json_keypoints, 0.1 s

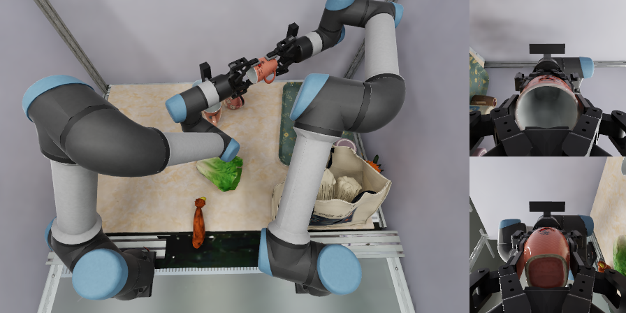R 609 -163 329, -51 86 0, 0 0 -100, 55. L 580 -116 329, 52 -85 -1, 0 -1 100, 66. Camera -7 -45 909, 44 0 -90, -2 -100 -1
{"right": {"points": [669.8, -266.6, 328.5, 608.9, -163.3, 366.4, 608.9, -163.0, 291.2]}, "left": {"points": [517.7, -13.9, 330.3, 580.3, -116.7, 372.5, 580.5, -115.7, 286.1]}}

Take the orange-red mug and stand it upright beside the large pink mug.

{"right": {"points": [672.8, -276.7, 326.8, 612.3, -171.4, 370.6, 613.2, -174.3, 275.6]}, "left": {"points": [513.1, -7.0, 328.4, 576.1, -110.2, 346.0, 575.4, -108.1, 299.8]}}
